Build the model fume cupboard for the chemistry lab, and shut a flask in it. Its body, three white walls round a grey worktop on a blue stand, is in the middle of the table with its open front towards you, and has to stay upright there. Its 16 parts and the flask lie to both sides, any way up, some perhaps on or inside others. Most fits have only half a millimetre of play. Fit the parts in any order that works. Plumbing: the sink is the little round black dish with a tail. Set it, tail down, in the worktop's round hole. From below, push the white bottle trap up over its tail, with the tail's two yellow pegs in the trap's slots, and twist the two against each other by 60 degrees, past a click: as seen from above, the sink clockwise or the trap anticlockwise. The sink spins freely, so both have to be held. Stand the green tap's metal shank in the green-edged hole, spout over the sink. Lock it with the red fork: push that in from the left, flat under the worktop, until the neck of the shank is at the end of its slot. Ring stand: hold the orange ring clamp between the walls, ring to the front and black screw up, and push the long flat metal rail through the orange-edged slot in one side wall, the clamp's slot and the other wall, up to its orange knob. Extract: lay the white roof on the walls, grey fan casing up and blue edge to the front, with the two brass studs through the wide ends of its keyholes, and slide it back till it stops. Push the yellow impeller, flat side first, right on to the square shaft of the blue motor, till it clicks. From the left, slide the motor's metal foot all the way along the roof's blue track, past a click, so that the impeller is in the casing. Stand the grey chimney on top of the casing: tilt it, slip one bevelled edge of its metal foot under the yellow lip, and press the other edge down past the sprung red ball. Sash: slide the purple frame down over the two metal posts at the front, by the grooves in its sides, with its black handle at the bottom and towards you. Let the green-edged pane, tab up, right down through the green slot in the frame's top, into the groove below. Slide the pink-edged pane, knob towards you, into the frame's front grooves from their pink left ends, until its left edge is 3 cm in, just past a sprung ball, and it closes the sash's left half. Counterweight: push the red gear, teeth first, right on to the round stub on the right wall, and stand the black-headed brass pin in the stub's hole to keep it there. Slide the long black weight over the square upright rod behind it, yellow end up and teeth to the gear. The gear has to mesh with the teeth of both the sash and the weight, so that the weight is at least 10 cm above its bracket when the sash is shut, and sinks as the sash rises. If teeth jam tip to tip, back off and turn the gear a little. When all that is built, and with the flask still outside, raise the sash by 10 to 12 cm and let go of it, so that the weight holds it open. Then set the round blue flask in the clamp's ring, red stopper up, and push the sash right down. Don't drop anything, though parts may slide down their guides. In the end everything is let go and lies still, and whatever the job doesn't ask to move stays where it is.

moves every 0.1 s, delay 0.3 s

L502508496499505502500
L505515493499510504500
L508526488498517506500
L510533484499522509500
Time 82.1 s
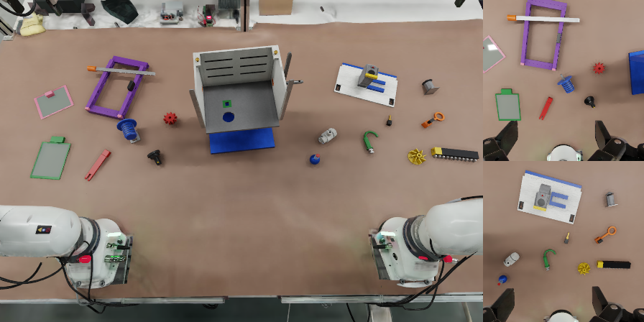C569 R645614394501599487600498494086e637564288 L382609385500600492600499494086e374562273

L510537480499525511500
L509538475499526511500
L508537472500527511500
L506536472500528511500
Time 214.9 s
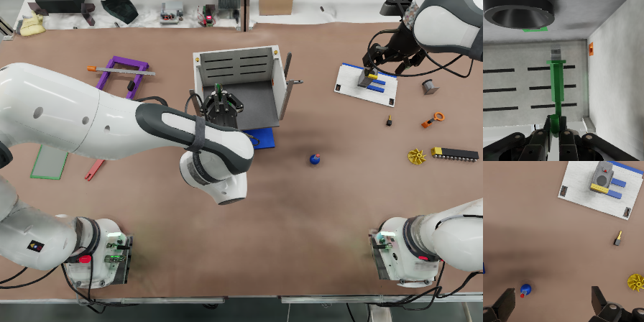C569 R603652375500600500600500501085e640561263 L481657373486503599401497486008e402573296

R500501502 L522502494503505496493
R500501502 L521501494503505496493
R500501502 L521501494503505496493
R500501502 L518502495503504496492
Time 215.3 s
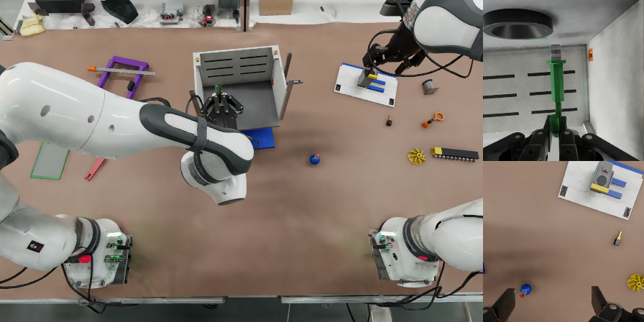C569 R603652375500600500600500501085e640561263 L481659373486503599401496486008e403574297

R500501502 L513503497501502497492
R500501502 L508503501
R500501502 L504501503
R500501502 L501499504
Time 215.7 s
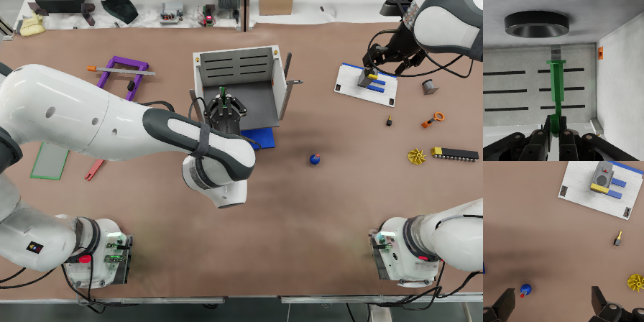C569 R603652375500600500600500501085e640561263 L486659370491500600400499491008e404575298

R500501502 L499498502
R500501502 L499498500
R500500502 L499498499
R499500502 L499499499
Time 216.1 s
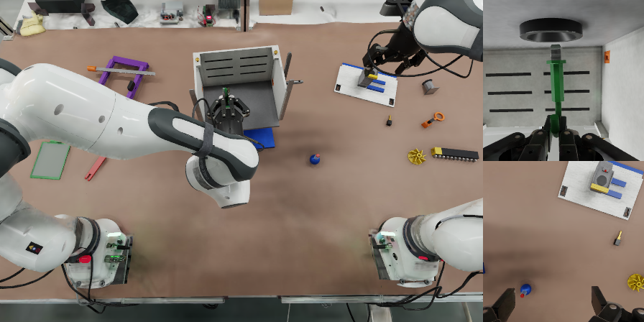C569 R603653375500600500600500501085e640561263 L487659371490501599401500490008e405576299

R500499502 L499499499
R500498502 L499499499
R500498501 L499499499
L499499499
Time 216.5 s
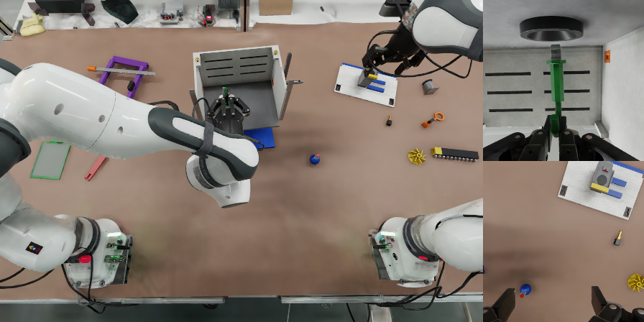C569 R603653375500600500600500501085e640561264 L487659372490501599401500490008e405576299

L499499499
L499499499
L499499499
L498502498
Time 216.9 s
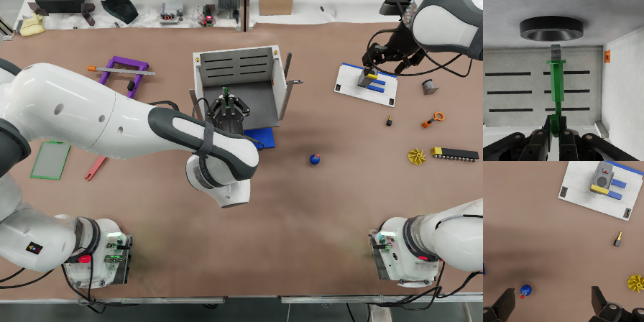C569 R603652376500600500600500501085e640561264 L487659371490501599400500490008e405576299

L498505498501500501493
L498505498
L498505498
L499504499
L499503499
L499503500
L499503500
L500504499
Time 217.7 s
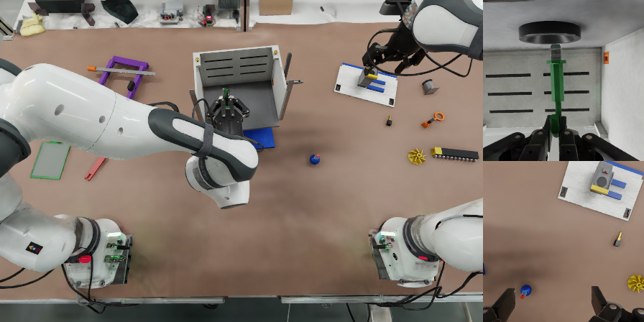C569 R603653376500600500600500501085e640561264 L487660371490501600400499490008e405576299

L501505499
L502506500
L501505500
L501505501
L501504501
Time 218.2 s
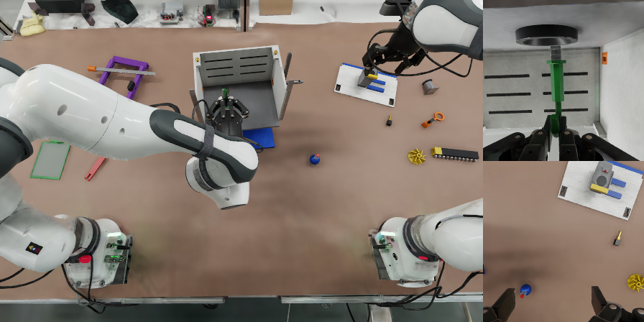C569 R603653376500600500600500501085e640561264 L486661371490500600401498490008e406577300

L501505501
L501507502
L501510502
L500513502
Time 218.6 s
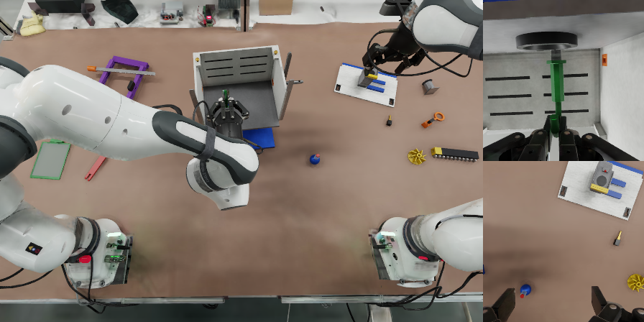C569 R603653376500600500600500501085e640561264 L486661370490500600401498490008e407577300

L500514502
L500516502
L500519502497500498493
L500521502497500498493
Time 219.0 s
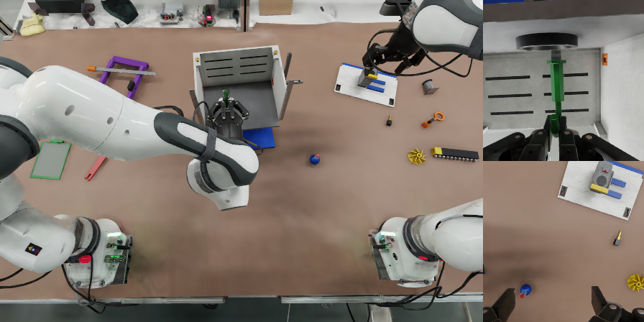C569 R603653376500600500600500501085e640561264 L487661370490498600400498490008e407578301

L500520502496500498493
L500520502496500498493
L499519502496499498493
L498517503496499498493
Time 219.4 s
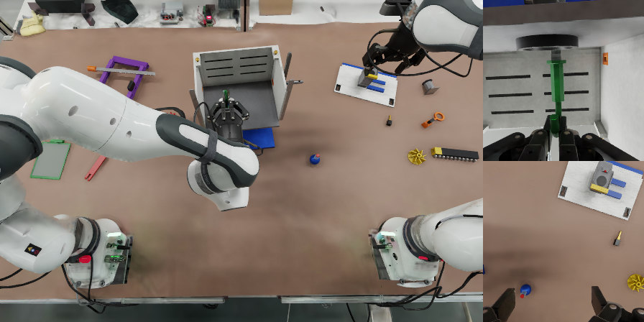C569 R603652376500600500600500501085e640561264 L487662370491497600400498491008e408578301

L499512503497499499492
L500507502
L501502502
L501502502
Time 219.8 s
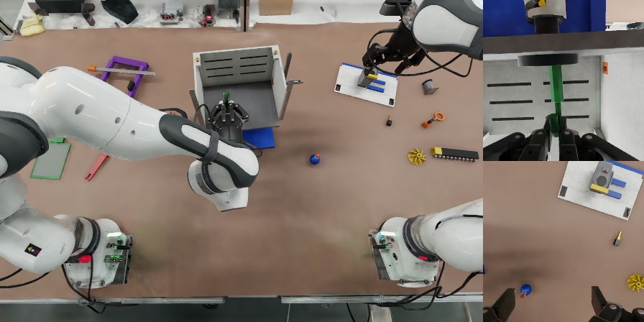C569 R603652376500600500600500501085e640561264 L486666370491499600400498491008e409579302

L501502502
L501502502
L501502501
L500502501
hold
L500502500
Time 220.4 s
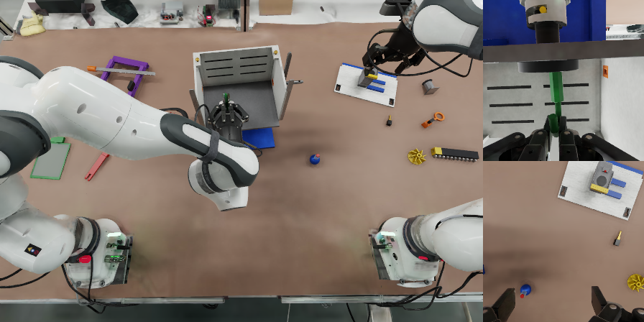C569 R603652376500600500600500501085e640561264 L487666371491499600400498491008e409580303

L500502500
L500502499
L500502499
L499501499
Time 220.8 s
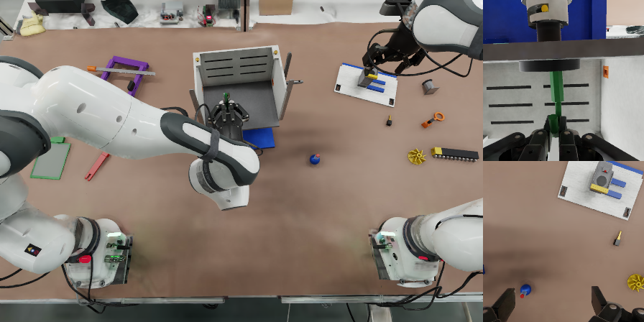C569 R603652376500600500600500501085e640561264 L487666371490500600400499490008e409580303

L499500500
L499500500500500500514
L499500500500500500513
L499500500500500500513
L498495499
L498491498503499500500
L499489498503499500500
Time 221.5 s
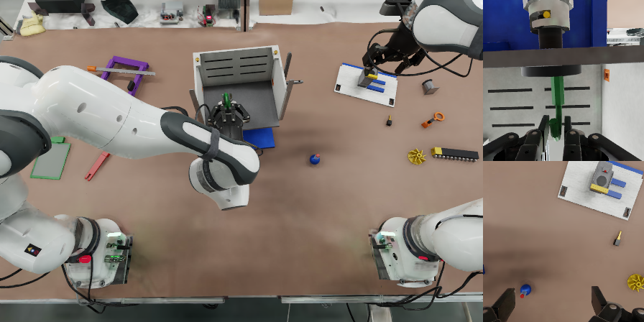C569 R603652376500600500600500501085e640561264 L487668371491502600400498491021e409580303

L498489498503499500500
L498491497
L498494497
L499496498
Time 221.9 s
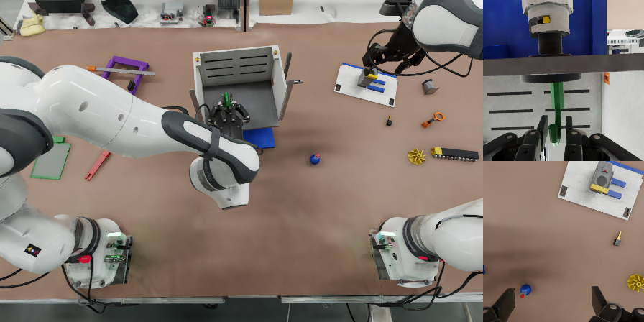C569 R603652376500600500600500501085e640561264 L487668372490501599401499490021e409580303

L498497499
L498498499
L498499500
L499499500
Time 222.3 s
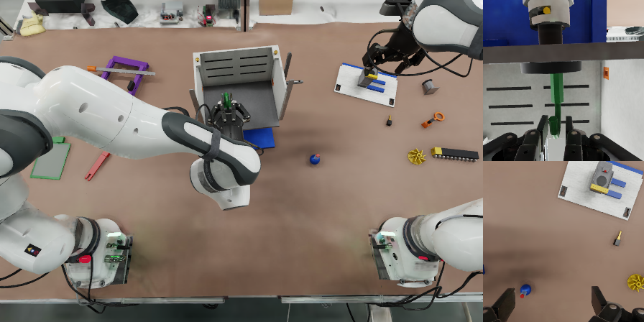C569 R603652376500600500600500501085e640561264 L487666371490500599401499490021e409580303

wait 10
R493505496500499504500 L500499489
R486510491501497509500 L501499479
R476518484503495516491 L504499465
R470524478505493521491 L506498455
R468527472506493523485 L507498455
R468527467507492524493 L506499460
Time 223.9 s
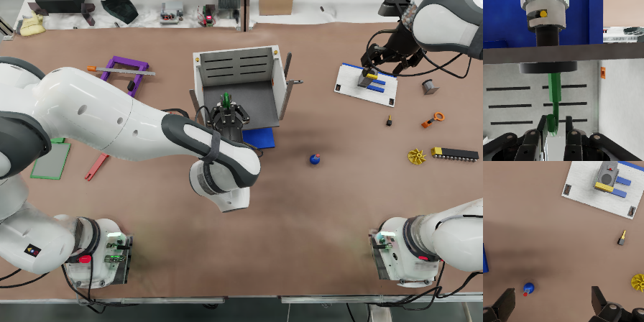C569 R599654375494600499600506503085e640561263 L486667367489501599401498489021e410580301

R478518473506495518493 L503500475
R478517473506495518493 L489504483500496495500
R475517474506495520493 L476509487499492493500
R480513480505496517494 L478508491499493493500
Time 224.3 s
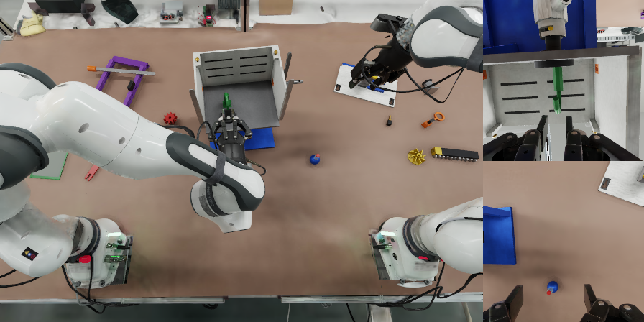C569 R590661370475597501596525510070e643561260 L488666355490500600401497490021e412579298

R483515480505496516493 L474510487499491492505
R482514480505496515493 L469511484499489491505
R480514480506496516493 L465512481499488490505
R479515479506496517494 L463513479500487489500
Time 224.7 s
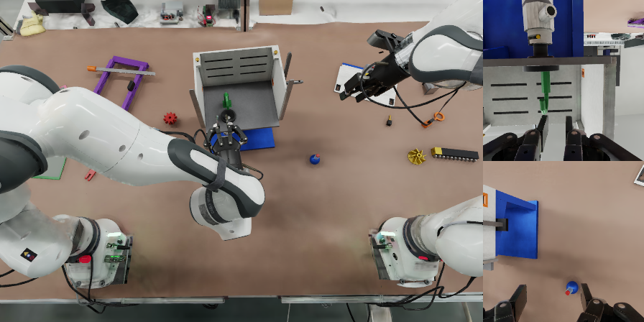C569 R582666364459591502590540516063e647562258 L483668352484501599401501484021e413579297

R480516478506496517494 L462514478500487489500
R481516478505496517495 L461514478499487489500
R480516480505496517500 L461515478499487489507
R480516481505496517500 L460514479499486488507
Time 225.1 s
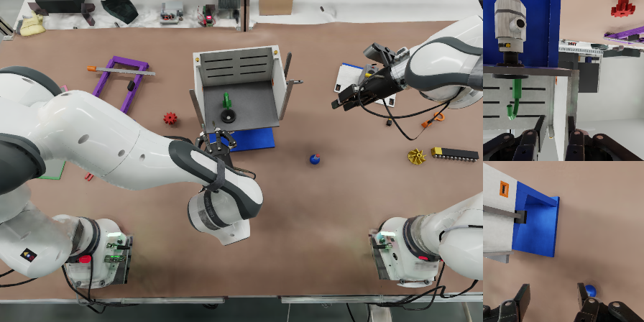C569 R575671359445583503582553522053e651562259 L471671347471505596405509471026e413579297

R480517484505497516500 L460512480499486488507
R479520487505497515494 L460511481499486488500
R479523490505497514494 L459511482499486488500
R479527493505496512494 L459512483499486488500
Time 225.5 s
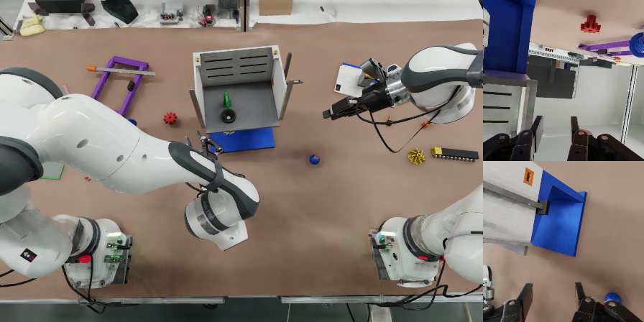C569 R566675353428569501567568530050e654563264 L456677339456511589413518455033e413578296

R478531496504496512500 L459514483498486488507
R476533499503495511500 L459515483498486488507
R475533503503496511500 L460515482498487488506
R473536507504495511500 L459515483498486487500
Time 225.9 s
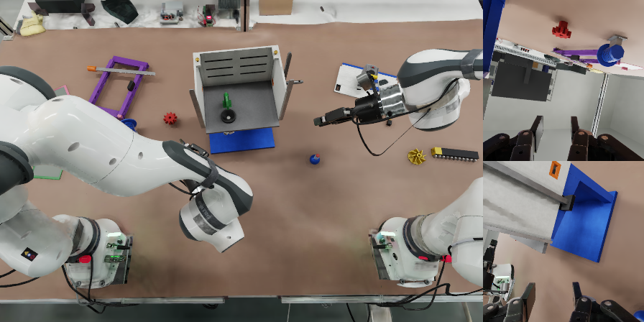C569 R559678349417556501553577535044e653563270 L445680333445515582422525443034e411577295

R470539509504495511500 L459515484498486487500
R473540509504495510500 L463512487499487487500
R471544509504495510500 L464511490499486487500
R469546508504495512500 L464511493499485486500
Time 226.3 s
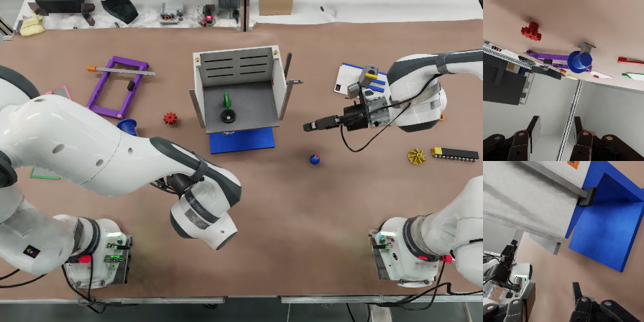C569 R549682348409540498536584540044e639563279 L432685327435523572434530431041e407574293

R473542507503496510500 L471509496500487488500
R472545505503495510500 L473509502500486487506
R470545505503495512500 L474509505500485487506
R475537506502496511500 L480508505500487488505
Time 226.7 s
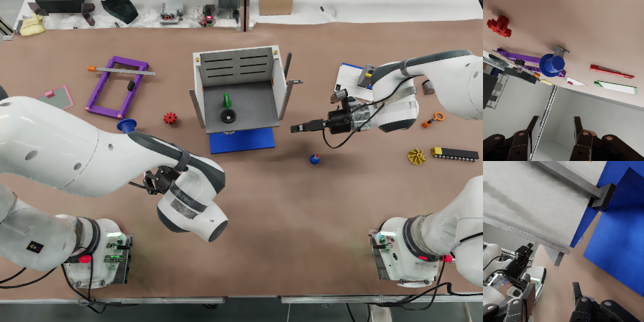C569 R538689349403523494517587546044e613570292 L418690323426533559452535420041e400569287

R474539506502496513500 L479508511500486488500
R472539506502495514500 L479509514499484487500
R478533506501497511500 L484507513499487489500
R481532505501497510500 L483508517499486488500
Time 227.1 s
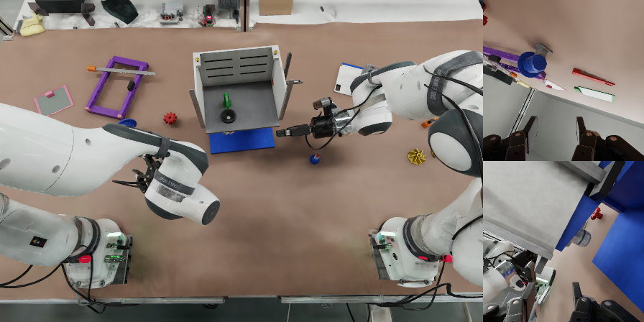C569 R528696349401510488502586550044e596583302 L410693324422541547468539414046e395566280

R483529505501498509500 L481509519498484487500
R490521505500499506500 L478511520497482485500
R496516505499501503500 L475512522497480484500
R502512505 L473511523497480484500
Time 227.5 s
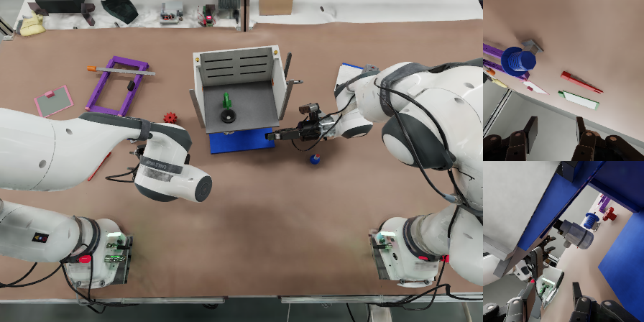C569 R520702350401498483490585552044e588595309 L404695327420549535485541410046e392564276

R505508504 L473511523497480484500
R506507503499503500500 L474512522497480485500
R506507502499503500500 L474512522497480485500
R505507501 L475513522497480484500
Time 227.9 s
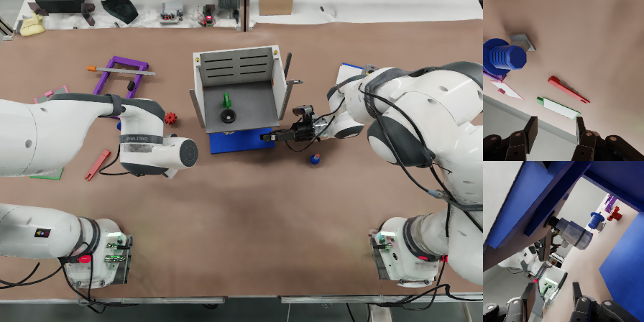C569 R517705351402494481485584553044e586601313 L395700333424563514515538409046e388563274

R504507500 L475514522496480484500
R503505498 L475513523497480484500
R501503498 L475513524497480484500
L476513525497480484500
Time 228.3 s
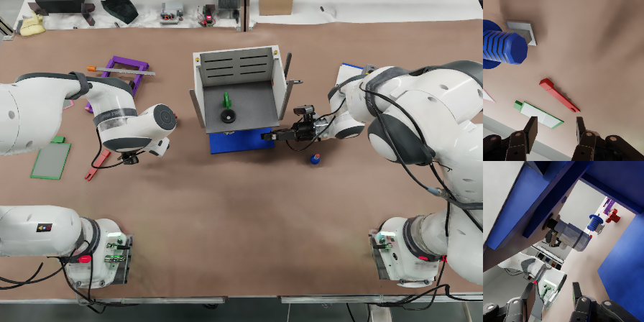C569 R518706352402494483485584552044e586601313 L387704338432573498538533414046e385563275

L477514526496480484500
L478516526496480484500
L480518525495481485500
L487519521495486488500
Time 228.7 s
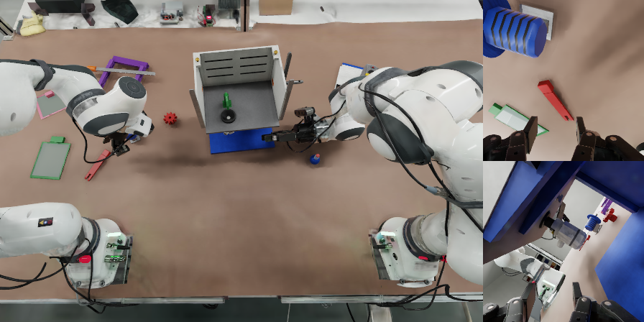C569 R519707351402494484486584552044e586602314 L378707343446582483560524424046e382563278

L490520519495488489500
L494519517495490490500
L495518516495491491500
L494516515496492492500
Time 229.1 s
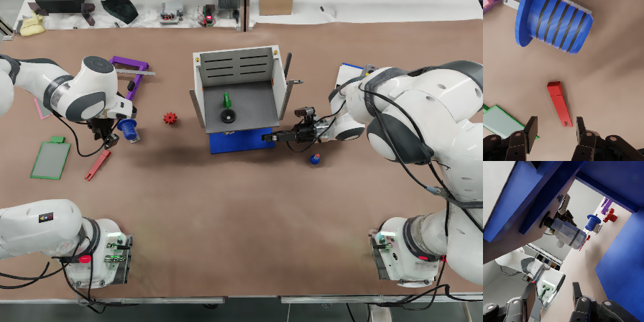C569 R519707351402494484486584552044e586602314 L370709348462589473577514438046e377564282

L495514514496494493500
L495514513496495494500
L495514513496495494500
L495514513496495494500
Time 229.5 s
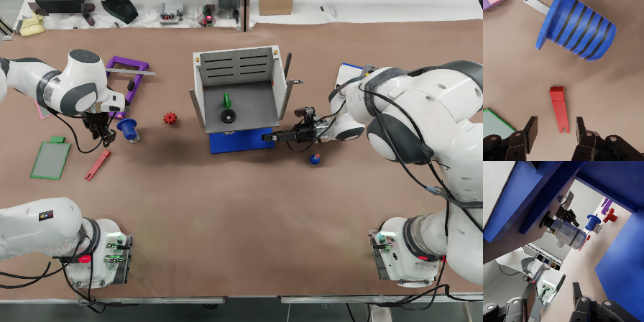C569 R519707351402494484486584552044e586602314 L368710350470590469583509445046e375564286

L495514512496496494500
L497513511497497495500
L499512509497499496500
L500511508497500497500
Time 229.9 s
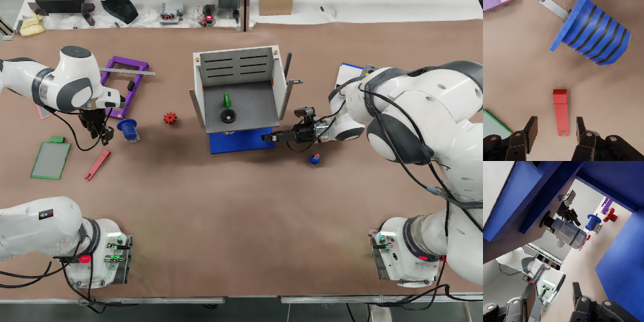C569 R519707351402494483486584552044e586602314 L366711352476591466587505450046e373565289

L501510507497500497500
L501510507497500497500
L501510506497500497500
L500509503497500498500
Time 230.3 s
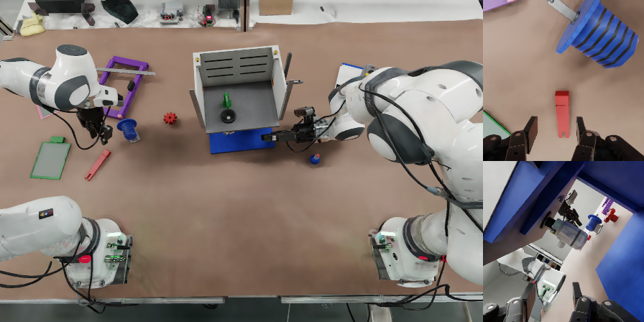C569 R518707351402494483486584552044e586602314 L365712353477591466587503451046e372566291

L501507501
L501503499
L500499498
L499496498
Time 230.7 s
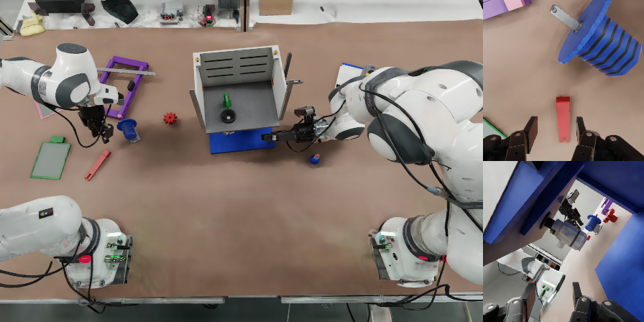C569 R519707351402494483486584553044e586602314 L366715355480591464587500452046e371567294

L499494498
L499495498
L499495498
L499495498
